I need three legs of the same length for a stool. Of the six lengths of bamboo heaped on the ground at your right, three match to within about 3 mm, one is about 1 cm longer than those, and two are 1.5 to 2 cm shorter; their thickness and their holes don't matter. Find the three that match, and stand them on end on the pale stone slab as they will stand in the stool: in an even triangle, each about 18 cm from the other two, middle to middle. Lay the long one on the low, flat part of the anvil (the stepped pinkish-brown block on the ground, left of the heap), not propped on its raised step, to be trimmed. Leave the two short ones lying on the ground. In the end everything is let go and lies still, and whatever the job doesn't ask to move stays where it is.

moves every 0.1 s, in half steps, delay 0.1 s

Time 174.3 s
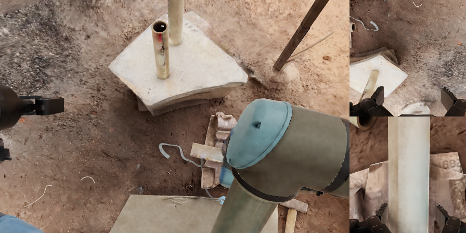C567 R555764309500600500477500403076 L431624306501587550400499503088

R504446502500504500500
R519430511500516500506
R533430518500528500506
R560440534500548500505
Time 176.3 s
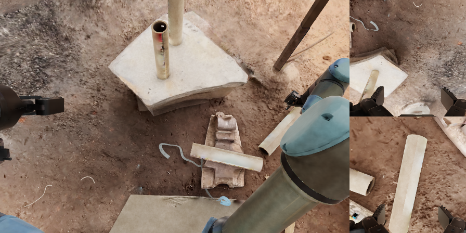C567 R625736348500600500420500560083 L431624306501587550400499503088

R531496516500526500500
R512500505500510500500
R506500502
hold
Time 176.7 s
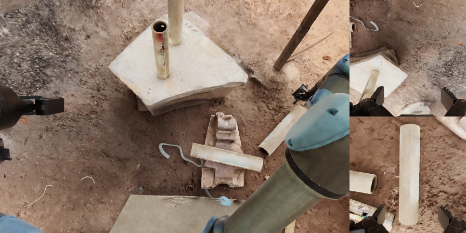C567 R631735350500600500430500571083 L431624306501587550400499503088

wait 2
R498510498498500504500
R496518496496500506500
R491548489487500513500
R485572485483500519500
R479600479476500525500
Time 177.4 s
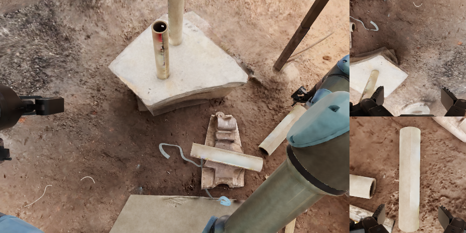C567 R630740349496600495430500571083 L431624306501587550400499503088

R475608476474500529500
R477606477476500525500
R479598479481500521500
R481582481489500511500
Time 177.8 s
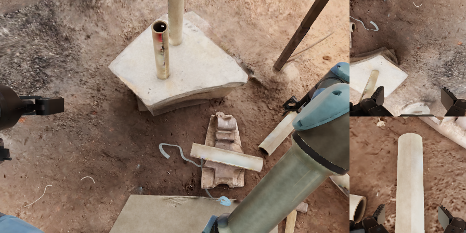C567 R626758345480596481430500571083 L431624306501587550400499503088

R483570483494500506500
R485556485
R485550487
R488534491
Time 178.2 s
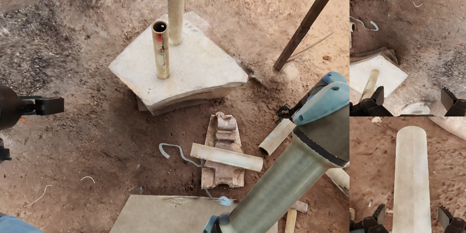C567 R623770342477595477430500572083 L431624306501587550400499503088

R492522496
R496510498500500500460
R496506500500500500460
R498502500500500500460
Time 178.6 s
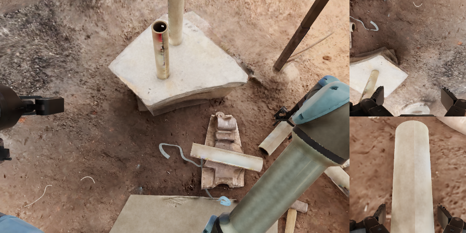C567 R622774341477595477430500572072 L431624306501587550400499503088

R498502500500500500460
R498496498500500500460
R500498500500500500460
R500498502500500500460
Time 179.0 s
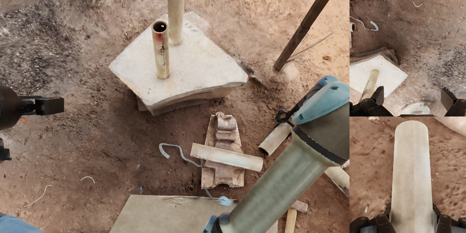C567 R622773341477595477430500572059 L431624306501587550400499503088

hold
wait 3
R498492500
R500486500
R498462502
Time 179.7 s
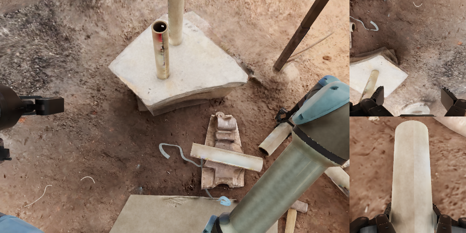C567 R622773341476594477430500572059 L431624306501587550400499503088

R498446502
R488412507506496498490
R479396513512494497490
R460374528523488491490
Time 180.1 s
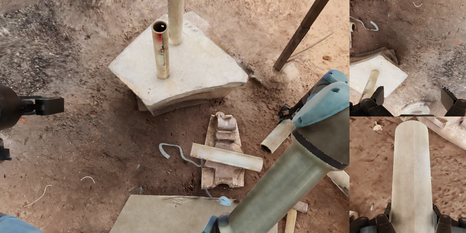C567 R621762342477595479430499571059 L431624306501587550400499503088

R452368539531486490490
R435360550539480486490
R431356554543480487490
R422356558545478485490
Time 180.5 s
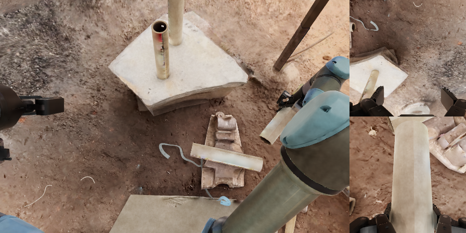C567 R612738349485599496423491563059 L431624306501587550400499503088

R422356558545478485490
R416366561547476483490
R412374565549476483490
R397396574553474481490
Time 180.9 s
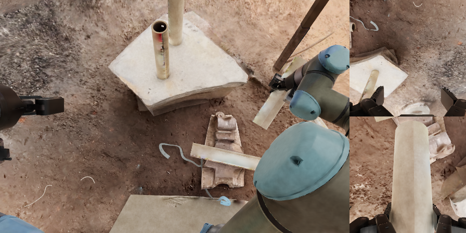C567 R598713359494597523414483548059 L431624306501587550400499503088

R389414582555472481490
R374438591559470479490
R368450594563470480490
R360462598565468478490
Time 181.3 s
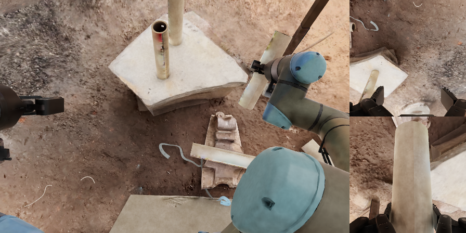C567 R578697375498583555405481526059 L431624306501587550400499503088

R360466596563468478490
R362470594561470478490
R366472590559472479490
R387488579549476483490
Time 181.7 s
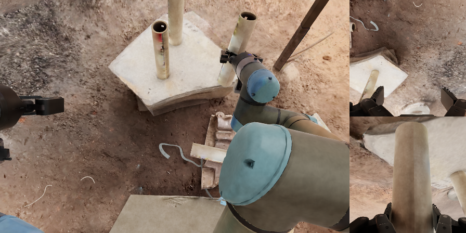C567 R553691392495556583401490501059 L431624306501587550400499503088

R404500566539480486490
R433520546525488491490
R450532533516492495490
R473538518506498498490
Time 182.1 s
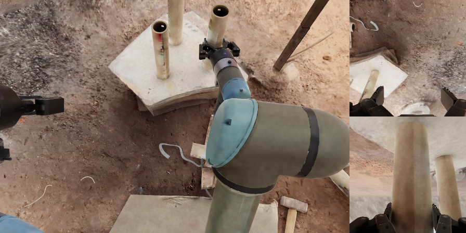C567 R537691403488536593401499488059 L431624306501587550400499503088

R481536513
R490524505
R494518504
R498508502
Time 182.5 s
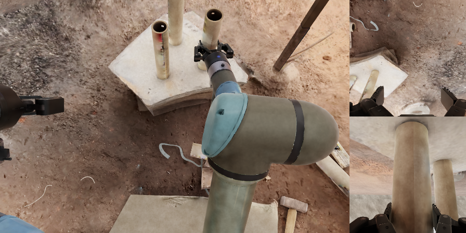C567 R534696405488534593401499487059 L431624306501587550400499503088

R500506502
hold
hold
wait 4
R500502500498500500529
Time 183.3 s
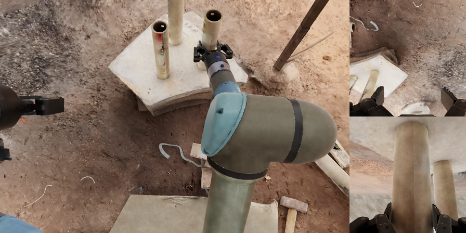C567 R533697406488534593401499487059 L431624306501587550400499503088

R500502500498500500529
R500500492498500500529
R501492486502500498521
R504484464502500498508
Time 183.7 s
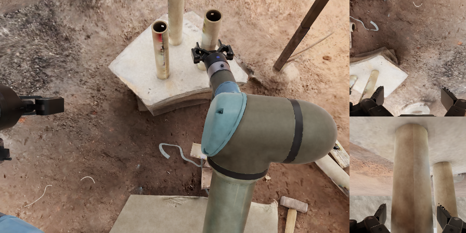C567 R533697405488535593401499487083 L431624306501587550400499503088

R507478450
R510466424
R511458413
R514442407
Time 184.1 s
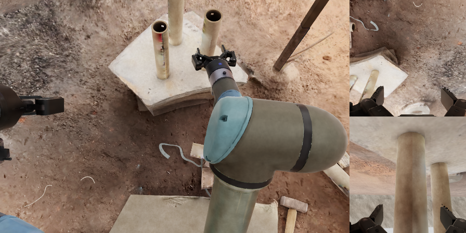C567 R535693395488534593401500488087 L431624306501587550400499503088

R513434411
R510432428
R507438442
R504454466
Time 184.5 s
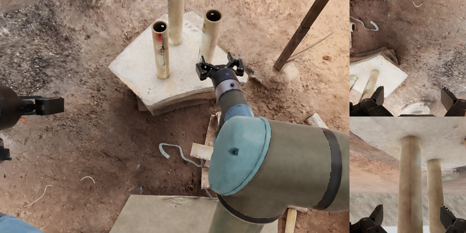C567 R537683380488534593401500488087 L431624306501587550400499503088

R501468478
R500488492
R500494496
hold
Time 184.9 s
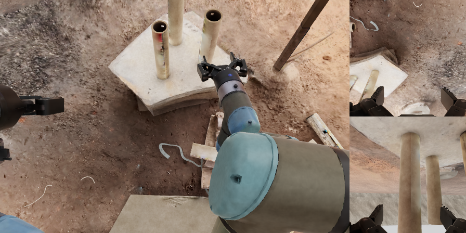C567 R537677377488534593401500488087 L431624306501587550400499503088

hold
hold
hold
hold
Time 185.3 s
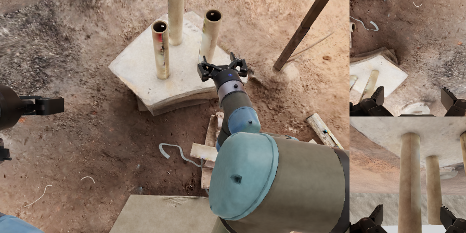C567 R537677377488534593401500487087 L431624306501587550400499503088

hold
hold
hold
hold
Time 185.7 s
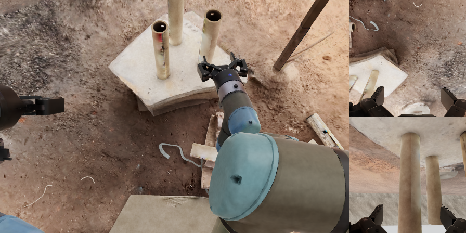C567 R537677377488534593401500487087 L431624306501587550400499503088

hold
hold
hold
hold
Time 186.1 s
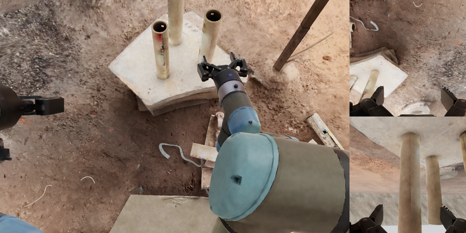C567 R537677377488534593401500487087 L431624306501587550400499503088

done
